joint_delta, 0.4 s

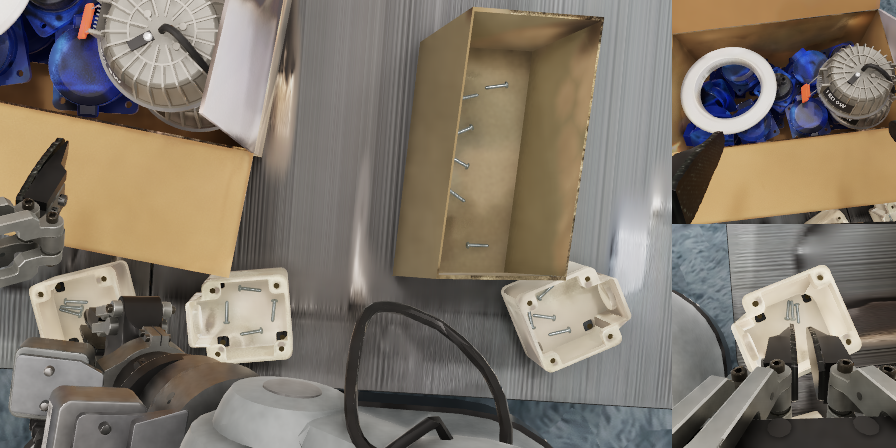R joints -37 84 -74 59 25 -22 2, 180 173 60, 10 45 -89, 100 -4 9, 12. L joints 96 -65 -18 -110 -24 32 -12, 311 208 250, 57 -9 -81, -14 -99 1, 100. Camera 299 39 724, -5 -5 -100, 11 -99 4

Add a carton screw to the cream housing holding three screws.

R524341538760475392525501
